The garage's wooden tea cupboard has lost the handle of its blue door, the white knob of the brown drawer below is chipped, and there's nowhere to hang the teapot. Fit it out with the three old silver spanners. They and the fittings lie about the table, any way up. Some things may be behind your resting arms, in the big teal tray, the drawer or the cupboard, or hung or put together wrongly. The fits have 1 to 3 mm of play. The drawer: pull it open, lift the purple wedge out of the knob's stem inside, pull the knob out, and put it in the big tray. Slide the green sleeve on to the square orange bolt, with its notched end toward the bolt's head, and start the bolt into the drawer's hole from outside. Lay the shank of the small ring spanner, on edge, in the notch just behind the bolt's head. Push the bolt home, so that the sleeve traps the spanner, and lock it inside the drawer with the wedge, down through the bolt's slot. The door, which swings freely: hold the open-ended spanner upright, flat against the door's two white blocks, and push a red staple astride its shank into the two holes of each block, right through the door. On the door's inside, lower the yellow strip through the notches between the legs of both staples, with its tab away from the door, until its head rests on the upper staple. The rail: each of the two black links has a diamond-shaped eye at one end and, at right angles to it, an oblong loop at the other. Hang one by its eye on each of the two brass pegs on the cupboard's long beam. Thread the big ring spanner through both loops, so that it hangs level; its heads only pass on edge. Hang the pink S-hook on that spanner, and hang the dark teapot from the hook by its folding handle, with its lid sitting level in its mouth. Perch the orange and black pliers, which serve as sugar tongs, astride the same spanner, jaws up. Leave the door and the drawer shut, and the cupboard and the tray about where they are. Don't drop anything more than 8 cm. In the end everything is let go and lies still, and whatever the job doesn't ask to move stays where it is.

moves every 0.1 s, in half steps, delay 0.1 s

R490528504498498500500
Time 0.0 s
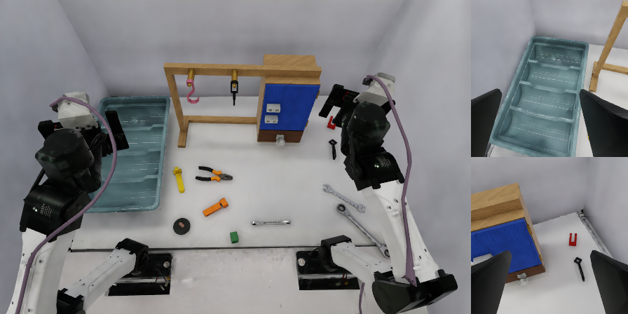C558 R575635377525508596596511474093 L414629349470514594595508529093

R478556509494494498500
R470578511492492498500
R463576514496490498493
R461564514500490500493
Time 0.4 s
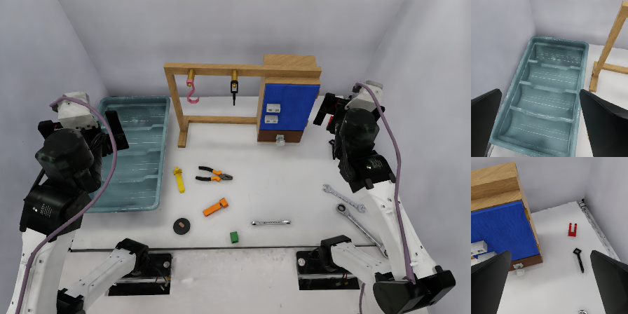C558 R573647378523515596597507475092 L414629349470514594595508529093

R463554514504492502495
R465552516504492502500
R465554516504494504500
R467556518504494504500
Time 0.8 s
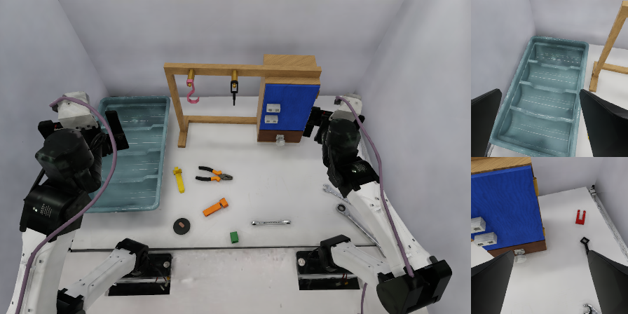C558 R567660380518521596598505481086 L414629349470514594595508529093

R465560520504494504493
R463564522502494504493
R463564522502494504495
R461562522502494504500
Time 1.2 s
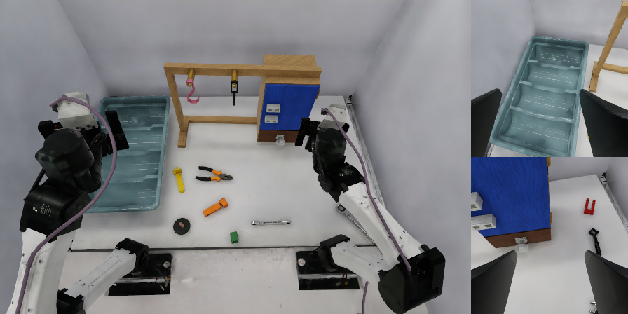C558 R563674381514525596599502485079 L414629349470514594595508529093

R461562522502494504500
R461562522504494506500
R461562522504494506493
R461564522504494506493
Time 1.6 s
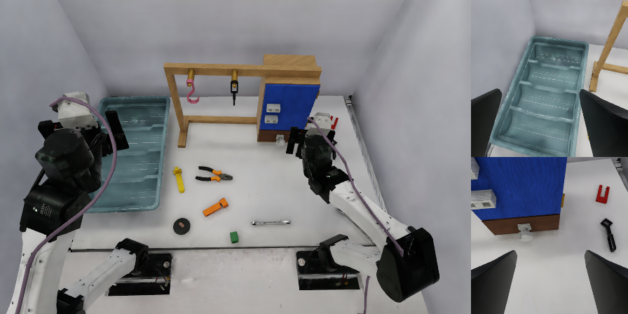C558 R558687383510530595599500489079 L414629349470514594595508529093

R459560522504494508495
R457560522504492508500
R455560522504492508500
R455560522504492508500
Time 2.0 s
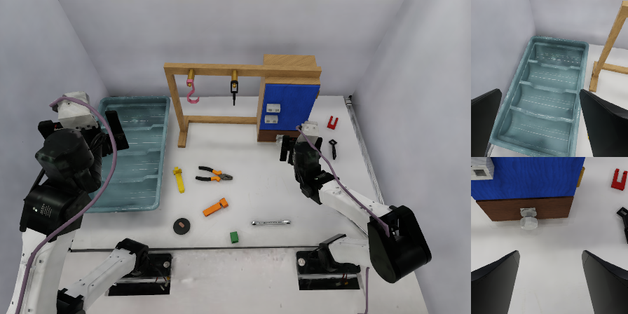C558 R553701384508534594600498493073 L414629349470514594595508529093

R455554524504492508494
R459544524504492508494
R463530524506494510495
R467520522508494510500
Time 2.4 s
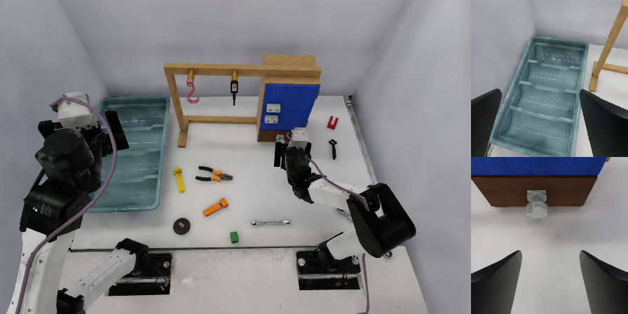C558 R549713386505539592600497496067 L414629349470514594595508529093

R475508515508496510500
R481502519508496508500
R485496521508498508500
R485498525508498508500
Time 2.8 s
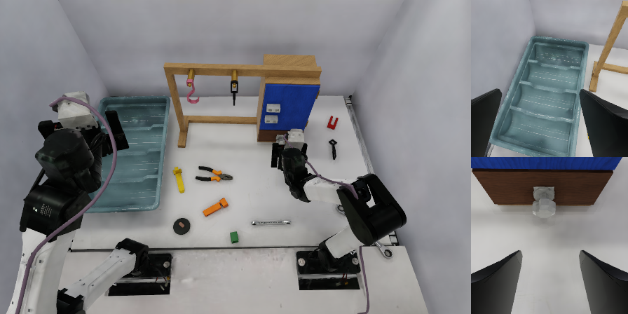C558 R547717388502538592600498498067 L414629349470514594595508529093

R489496527506500506500
R489490531508500508500
R490484535510500508500
R488478539512500507500
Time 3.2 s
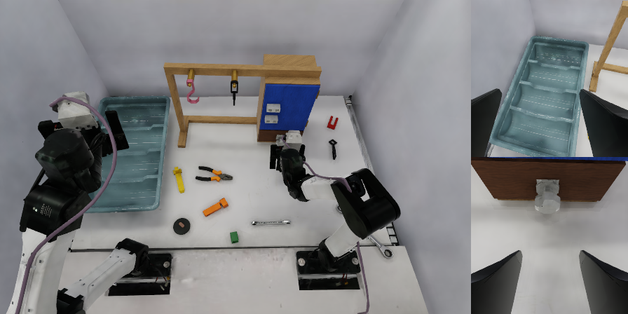C558 R546721389501540591600497500067 L414629349470514594595508529093

R490472537512500507500
R489468533512500507500
R491468526512500505500
R491468524512500505500
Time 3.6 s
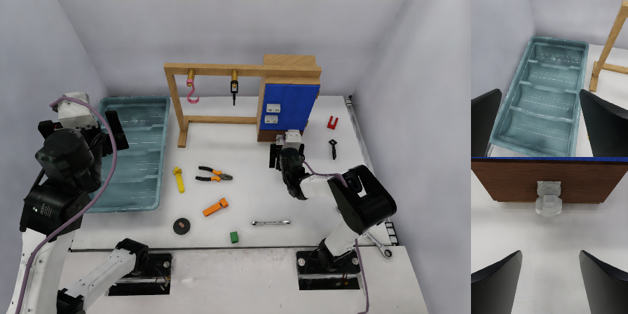C558 R546722391501540592600498500067 L414629349470514594595508529093

R491470524510502506500
R491472522510502506500
R491472522510502506500
R493474522510502506500
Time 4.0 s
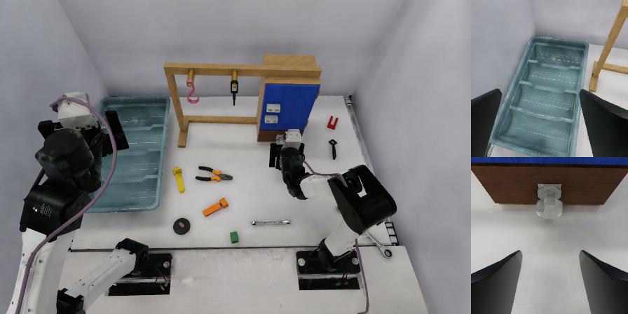C558 R545721391501540592600499500067 L414629349470514594595508529093

R493474520510502506500
R493474520510502506500
R493474520510502506500
R493474520510502506500
R493474520510502506500
R493476520508500504500
R495480516506500504500
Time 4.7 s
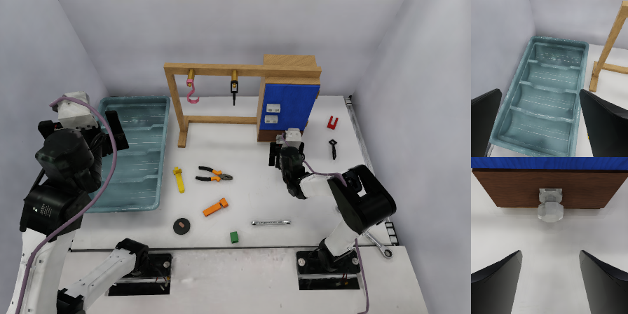C558 R545720392500538593600500500067 L414629349470514594595508529093

R498490508
hold
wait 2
R503504516502500500490
R503508526502500500490
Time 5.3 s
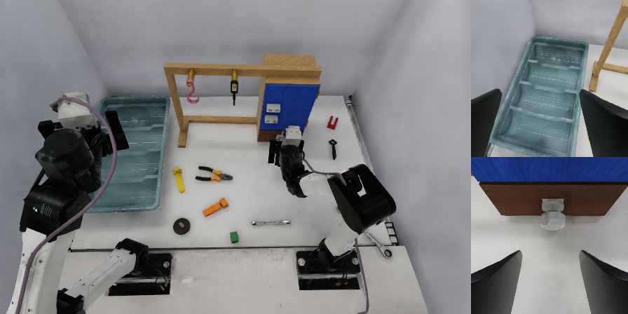C558 R544718394500536593600501500066 L414629349470514594595508529093

R504510534502500500493
R501508530
R499500526
R497498522
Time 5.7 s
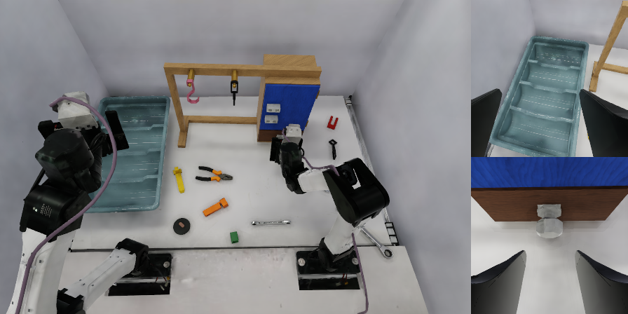C558 R545721398501536593600501498057 L414629349470514594595508529093

R497500522
R497502520504498498500
R499504520
R499502514
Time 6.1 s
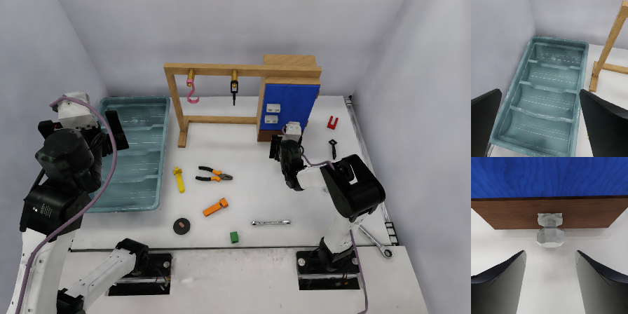C558 R545721401501535594600502498057 L414629349470514594595508529093

R498498510
R498494506
R498496504
hold
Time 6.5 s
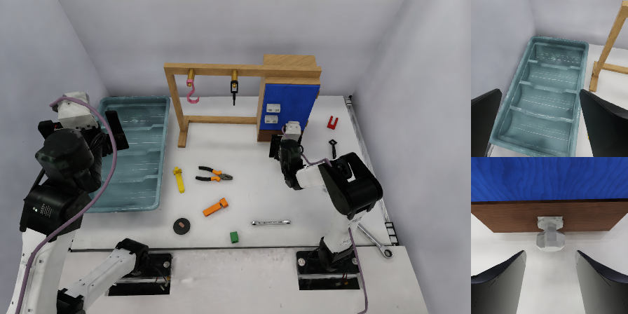C558 R545722402501534594600502498057 L414629349470514594595508529093

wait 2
R500502510
R501504516
R501506518
R499504514
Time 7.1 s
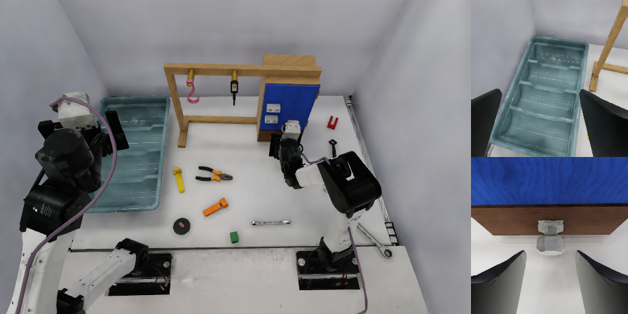C558 R545722404501534594600502499057 L414629349470514594595508529093

R499502514
R499502516
R501504516
R500504510
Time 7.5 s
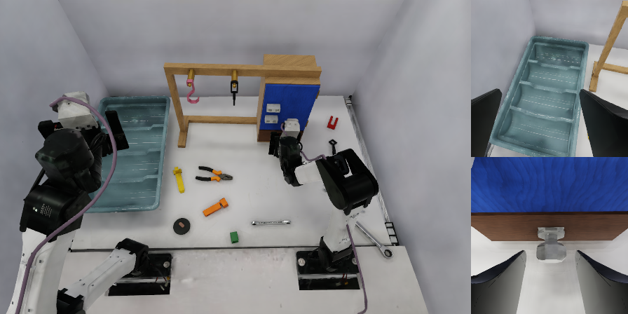C558 R545722406501534594600502499057 L414629349470514594595508529093

R498504504
hold
hold
hold
R498498500500498500460
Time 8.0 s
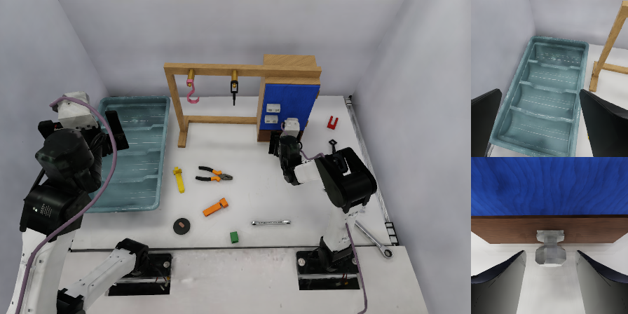C558 R545723407501534594600501499057 L414629349470514594595508529093

R498498500500498500460
R500500500500498500460
R500500500500500500467
R500498500500500500467
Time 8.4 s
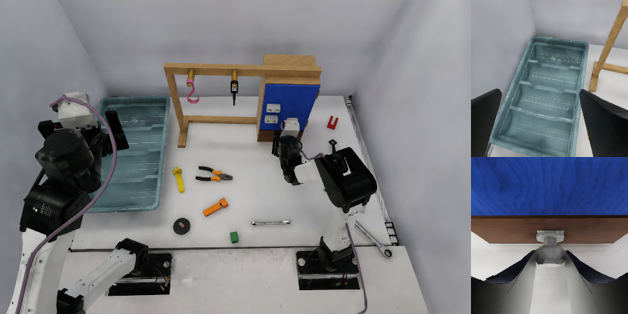C558 R545723407501534594600501499033 L414629349470514594595508529093

R500498500500500500467
R499500484
R499500468
R497502440
R502502412
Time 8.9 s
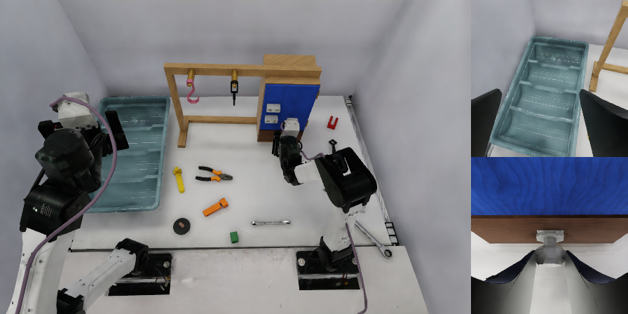C558 R545723407500534594600501499033 L414629349470514594595508529093

R502502420
R502502416
R500502420
R502502424
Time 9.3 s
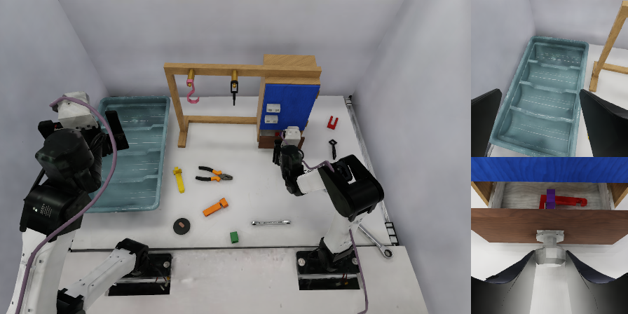C558 R545723397499533594600500501033 L414629349470514594595508529093

R503502428
R503502436498504504490
R503502438498504504490
R503502442
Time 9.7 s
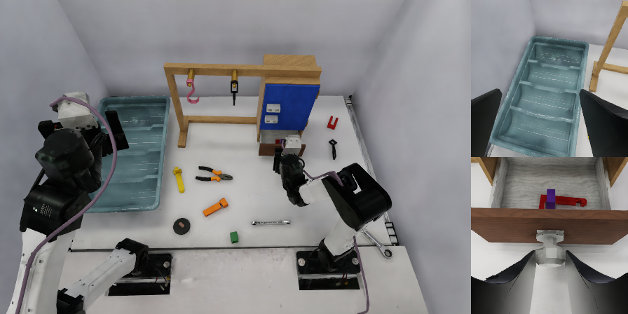C558 R545723388500534594600499501033 L414629349470514594595508529093

R502502452
R502502458
R502502462
R502502462
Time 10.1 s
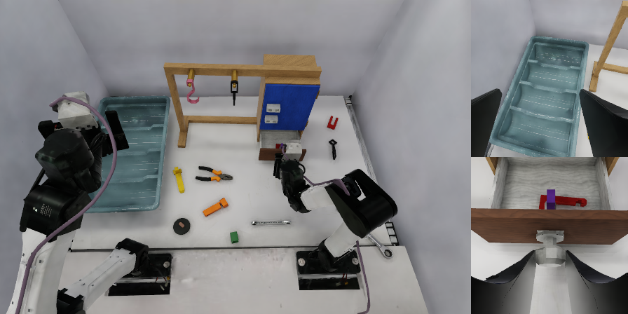C558 R545723383500534594600499500033 L414629349470514594595508529093

R504502462
R504504462
R504504464
R503502472
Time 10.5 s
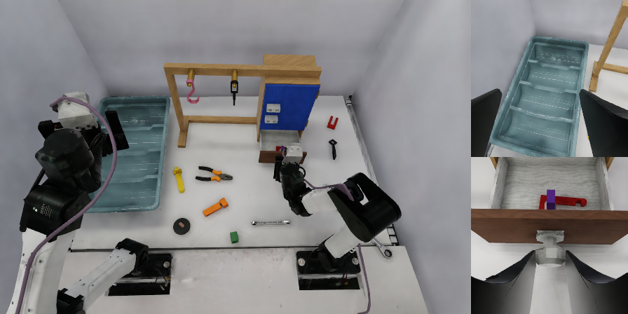C558 R545723380500534594600500500033 L414629349470514594595508529093

R503504476
R503502480
R503502480
R503502482
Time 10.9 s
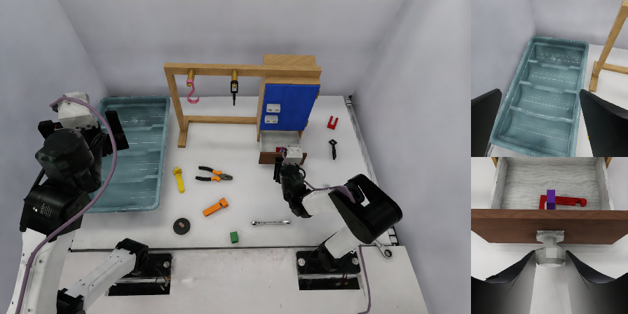C558 R545723379500534594600500500033 L414629349470514594595508529093

R503502482
R505502482
R503502482
R503502482
R503502482
R503502482
R503502482
R503504484
R504502490
R504502496
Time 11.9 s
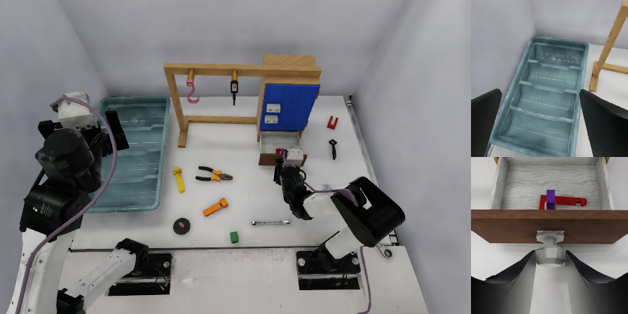C558 R545723377500534594600501500033 L414629349470514594595508529093

R504502498
R504502498
R504502498
R504502498
R504502498
R504502498
R504502498
R504502498
R504502500
R504502500
R502502500500502500514
R498502500500500500514
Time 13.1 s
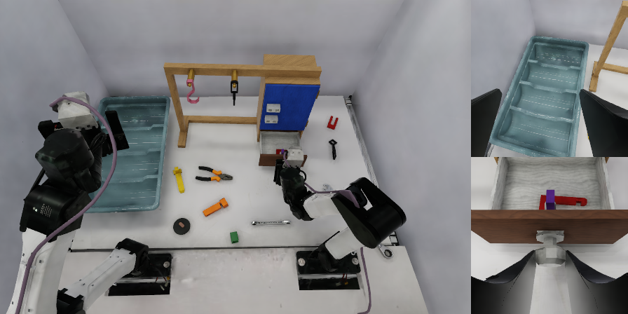C558 R545723377500534594600501500033 L414629349470514594595508529093

R500502500500500500514
hold
R499498488
R499494478
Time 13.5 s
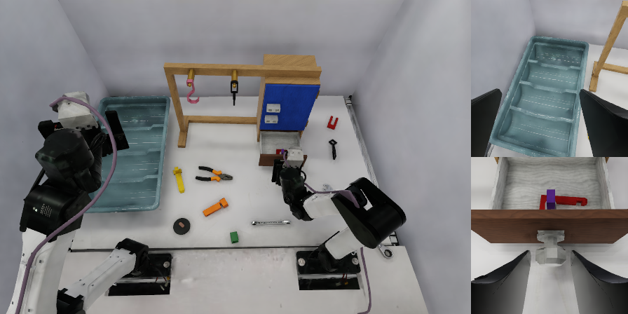C558 R544723377500534594600502499046 L414629349470514594595508529093

R500488458
R503488444
R508500454494504496500
R511512471492504492500
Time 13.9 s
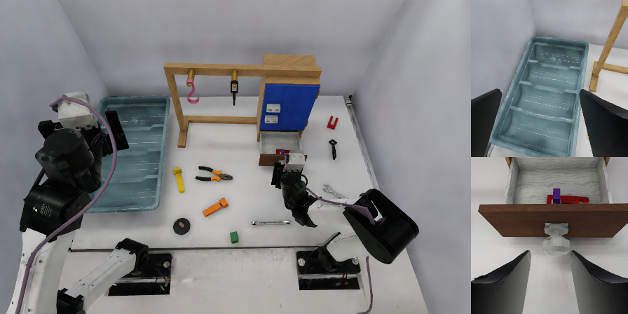C558 R543718371497530595600505502046 L414629349470514594595508529093

R510488500474506491500
R505454514458506492500
R502414548448504494495
R507402568440500497495
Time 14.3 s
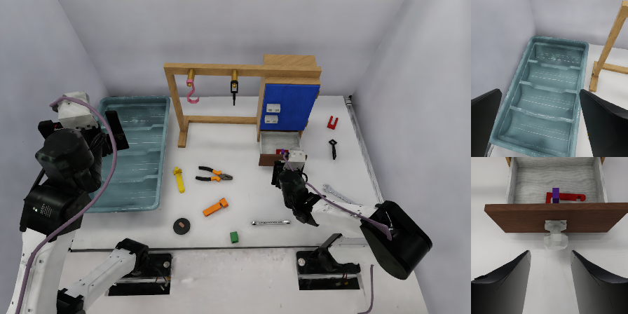C558 R542710372500535593600505498046 L414629349470514594595508529093

R518466553431494489500
R517526527427488485500
R510552506433486489500
R504546498448488492500
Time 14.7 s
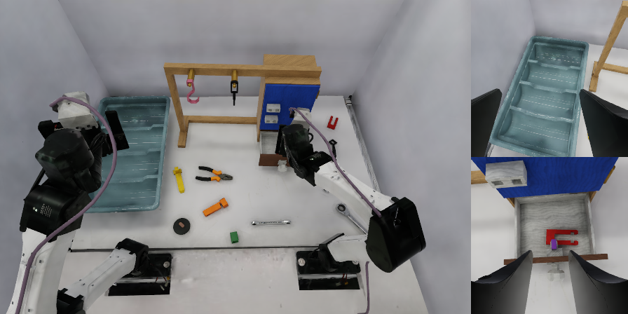C558 R544695385503553585600505494042 L414629349470514594595508529093

R500534502466490496500
R500532504478492497500
R500534506484494499500
R499530512488494499500
